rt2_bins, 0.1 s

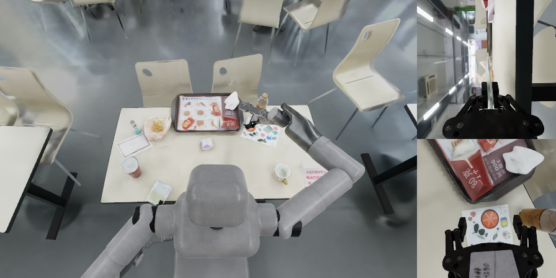R 548 -183 178, 48 35 -81, 84 -43 32, 69. L 129 258 41, 91 -41 0, -1 0 -100, 7. Camera -111 24 1198, 46 1 -89, 2 -100 1

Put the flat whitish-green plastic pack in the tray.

0 128 128 128 128 128 128 2 140 125 131 129 130 130 255
